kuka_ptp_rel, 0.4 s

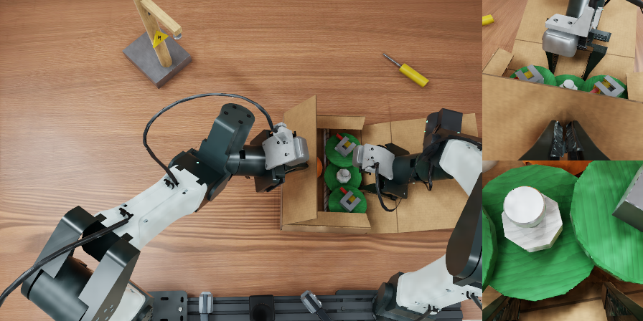R joints -16 100 49 -43 -35 -98, 272 -225 17, 12 59 -80, 98 -18 2, 58. L joints -36 93 47 8 43 26, 265 -79 137, 9 -88 -47, -99 -11 2, 0. Camera 20 2 890, 32 4 -95, -1 -100 -5

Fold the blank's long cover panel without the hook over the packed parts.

R: PTP_REL {A1 0.05, A2 0.18, A3 0.13, A4 0.11, A5 -0.38, A6 -0.10}
R: GRIP(57.3)
L: PTP_REL {A1 -2.79, A2 4.20, A3 1.51, A4 0.71, A5 -3.49, A6 -0.07}
